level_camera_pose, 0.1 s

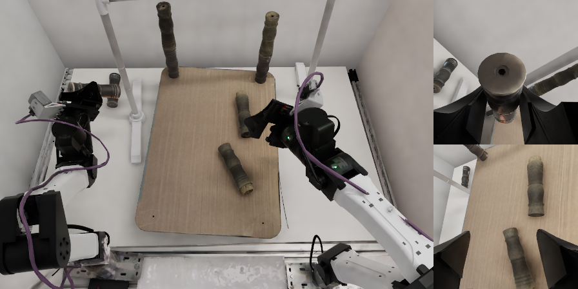R 123 679 451, -37 35 86, 82 56 13, 84. L -342 692 565, -25 -11 96, 60 -80 6, 37. Camera 961, 1 87 50, 100 -1 0
R531670363463535586582556513084 L415673391475489596560420506037

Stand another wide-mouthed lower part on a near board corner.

R513663367457518589559580512085 L422671385474490596532405499000
